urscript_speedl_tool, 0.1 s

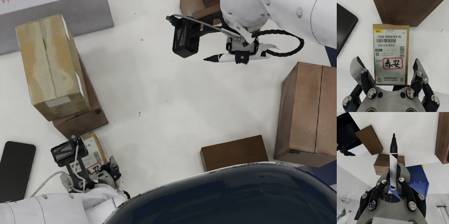R 142 760 336, 12 99 -7, 10 5 99, 16. L -179 992 151, -26 80 54, 90 0 44, 115. Camera 1045, 0 96 28, 100 0 0

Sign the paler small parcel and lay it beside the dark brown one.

speedl(in_tool([0.000, 0.000, 0.000, 0.00, 0.00, 0.00]), a=5) # right
rq_move(255) # right
speedl(in_tool([-0.006, -0.010, 0.029, 0.00, 0.00, 0.00]), a=5) # left
rq_move(0) # left
